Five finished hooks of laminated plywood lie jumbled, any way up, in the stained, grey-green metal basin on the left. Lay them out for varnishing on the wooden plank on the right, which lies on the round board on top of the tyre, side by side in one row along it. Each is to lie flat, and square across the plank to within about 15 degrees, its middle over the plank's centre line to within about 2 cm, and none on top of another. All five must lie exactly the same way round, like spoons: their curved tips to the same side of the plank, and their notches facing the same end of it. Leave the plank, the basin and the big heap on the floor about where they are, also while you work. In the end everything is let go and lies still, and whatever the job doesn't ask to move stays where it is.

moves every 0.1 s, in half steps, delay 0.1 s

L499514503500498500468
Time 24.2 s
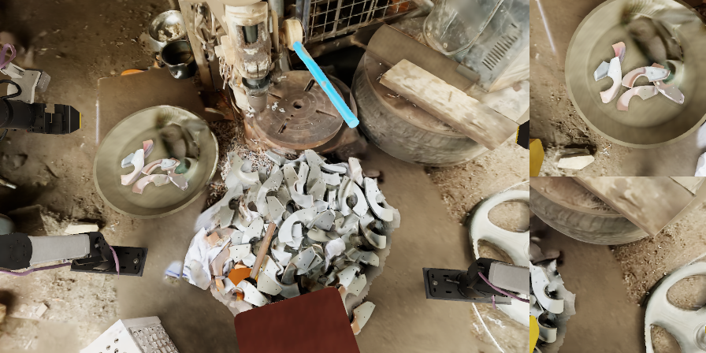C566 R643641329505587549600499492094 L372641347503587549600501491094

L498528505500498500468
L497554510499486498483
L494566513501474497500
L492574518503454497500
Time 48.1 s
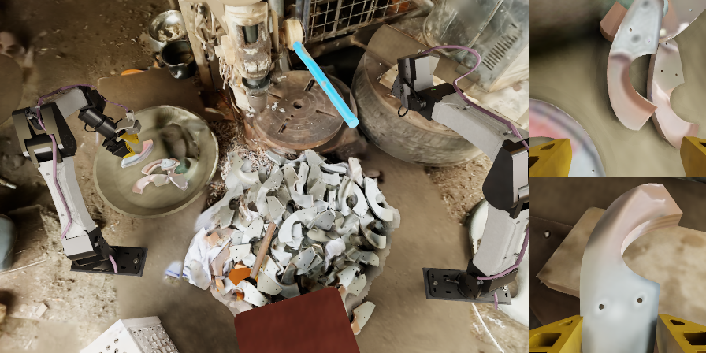C566 R603682401534559573591499458038 L374728374550584477512467406060

R518516534499500498490 L529548492508496499495
R524524542 L536556505519494499500
R521526537 L535546516522494502500
R515530526 L531538528527492502500
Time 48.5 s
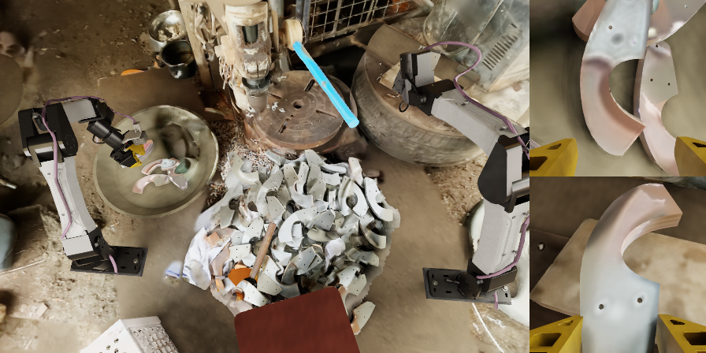C566 R606683407535558573590499457038 L379738366552581473512462408055

R507528519 L524528544529492503500
R500526517499496498490 L520524544529492503500
R499520513 L514512544525494503500
R499520507 L512508540522494502500
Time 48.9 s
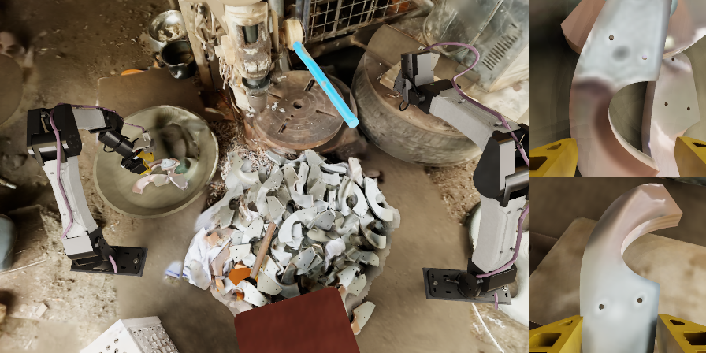C566 R608688410536559573591497458038 L384746365553582478514467407055

R500518504 L509504539519496503500
R499518503 L512506530514496503500
R500524500 L511506528512496504500
R500530496 L510508524512496502500
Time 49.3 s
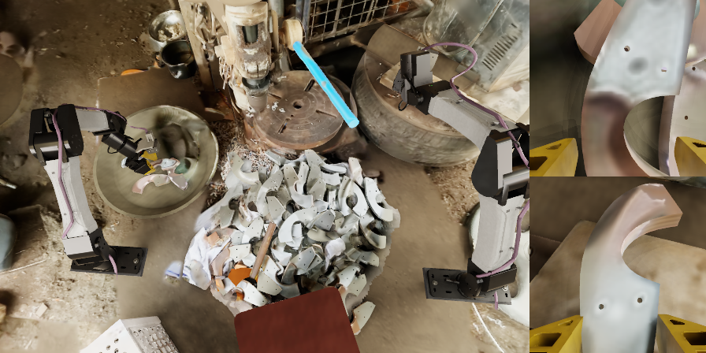C566 R608688411535557574591498458038 L386748367553583482515471405055

R502534495 L508508520509496501500
R501536493 L510510520509498501500
R503540490493500499490 L509512518507498501500
R503538490493500499490 L508510514507498501500
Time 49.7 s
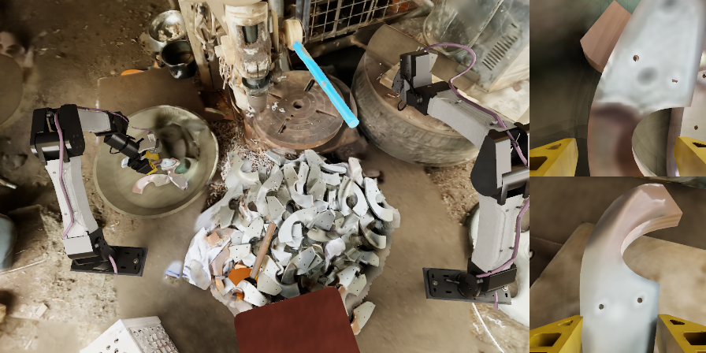C566 R608689412535557575591499458038 L387749368552584484515473405055

R502534488493500499490 L504510511
R502530488493500499490 L502508510
R502526488 L501506513
R503526490 L502504514
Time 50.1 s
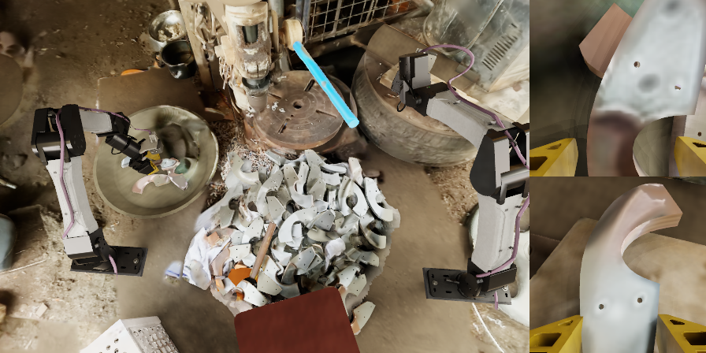C566 R608690412535557574591499458038 L388750368552584485515474405055

R502526488 L501504513
R503524490 L502504510
R501518493 L501502508
R499508498 L501502504
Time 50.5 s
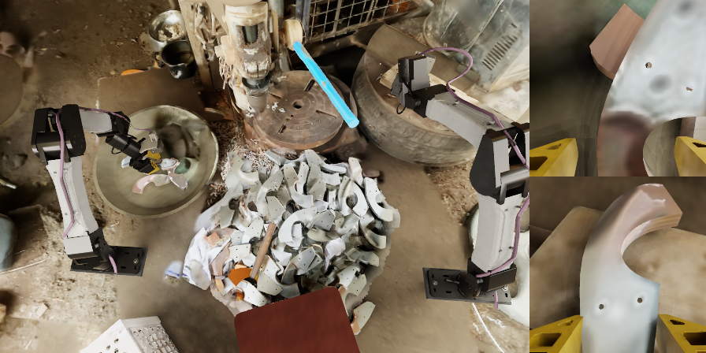C566 R608693411535558573591497458038 L388750369552584487516475404055

hold
hold
hold
hold
R499500498500500500518 L500500500500500500460
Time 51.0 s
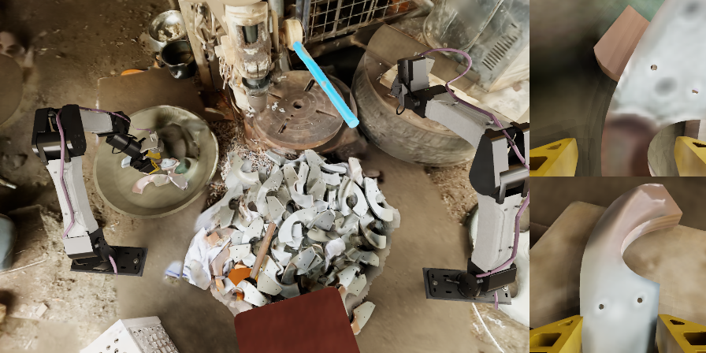C566 R608693411535559573591497458038 L388750370552584487516476404055

R499500498500500500518 L500498500500500500460
R499500498500500500517 L500500500500500500465
L496502501501502502475
L496502501501502502475
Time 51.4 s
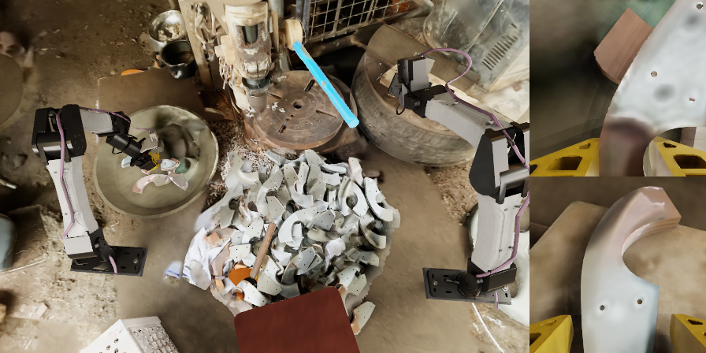C566 R608693411535559573591497458055 L388750369553584487517475405026

L496502501501502502475
hold
hold
hold
hold
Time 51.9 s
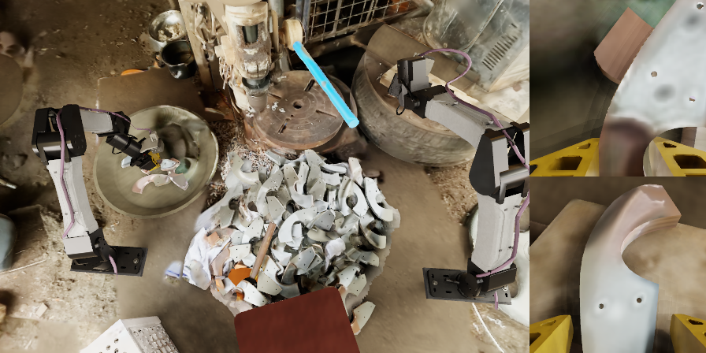C566 R608694411535559573591497458055 L388750369553584487516475405026

hold
R497484493 L498484501
R495472487 L498470501
R487448468 L500436500
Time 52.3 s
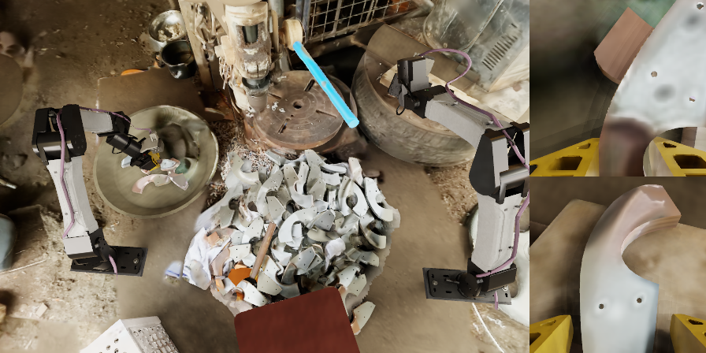C566 R608694411535559573591497458055 L388750370553584487516475405026

R481424452 L501402497
R459402420501498508500 L518358491506500498490
R440388399502496514500 L537328481512500493490
R428398376499492530500 L574328455524502484490
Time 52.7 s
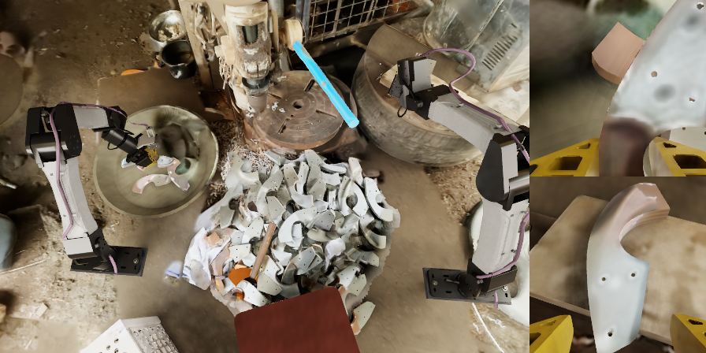C566 R604685401533561572592498460055 L389737369551585489515478404026

R420414366494488543500 L604340437532502472490
R418438356489484554500 L626362428541502462490
R413452354486482562500 L637376438551502456490
R405460351483480565500 L639380450560502452490
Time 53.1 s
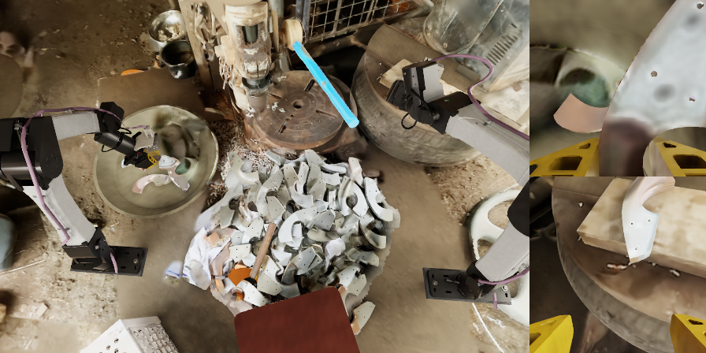C566 R593674383517566574593515466055 L402718356557582496509489401026

R401460352484478567500 L642380456564500450490
R399460351483478570500 L643378459567500447490
R401460350483478570500 L646376460566500445490
R401458350482478568500 L647372462568500444490
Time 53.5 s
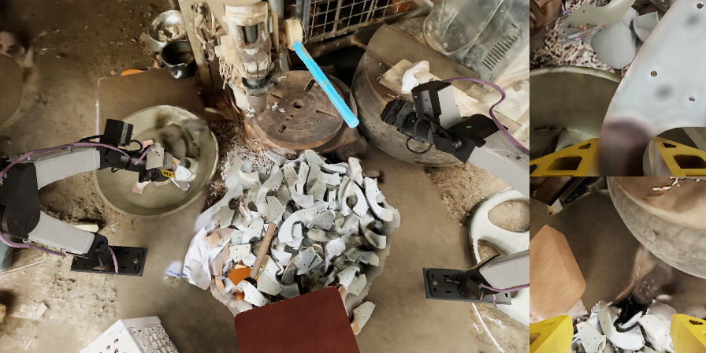C566 R579668361487570570587542474055 L423706342570570513504514401026

R401456350482478568500 L645366465567500443490
R401454352482478568500 L640362467570496444490
R403452356485478569500 L636356469569492442490
R402448358485480571500 L635350467570490439490
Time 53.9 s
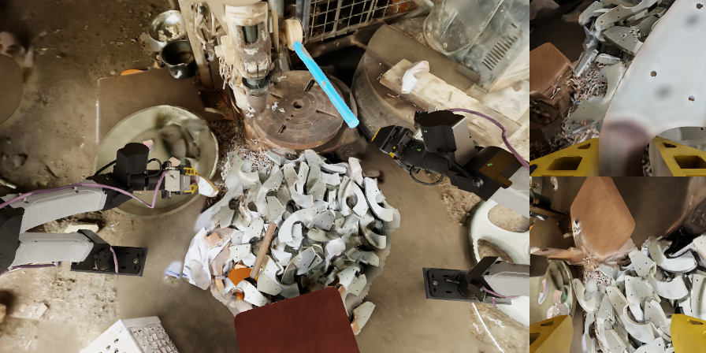C566 R563662334454566559570568479055 L449695327585548522500542409026

R401442361485480571500 L633342466571488435490
R402438365486482572500 L628340465570488433490
R403434367486482572500 L623340463567488432490
R406434374487486570500 L622326466567488430490
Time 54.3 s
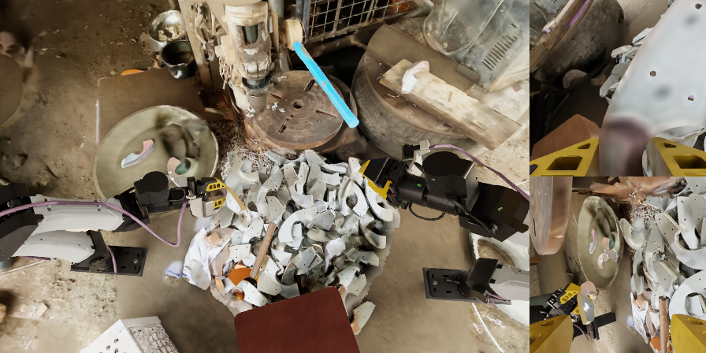C566 R550659313431554549552584481055 L468687316592529526502563422026

R407430382488488567500 L624310465565488426490
R415430403492496555500 L613312470555488433490
R422432419495502545500 L596328472541488442490
R429444451498506533500 L575356487527488455490
